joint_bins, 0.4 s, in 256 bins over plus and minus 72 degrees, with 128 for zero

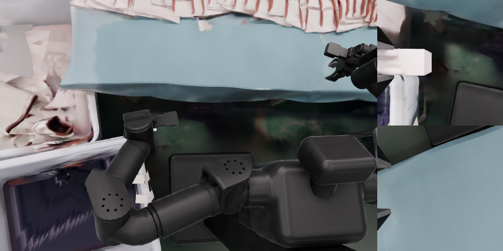R joints -62 -63 68 -109 9 64 82, 444 -349 101, 0 0 -100, 94 -34 0, 54. L joints -46 115 -80 -136 13 30 -44, 204 455 59, 2 -1 -100, -98 -19 -2, 32. Camera 73 447 1149, 13 -16 -98, -2 -99 16

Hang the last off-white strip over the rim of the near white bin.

128 128 128 128 128 128 128 130 140 138 110 129 121 113 152 0
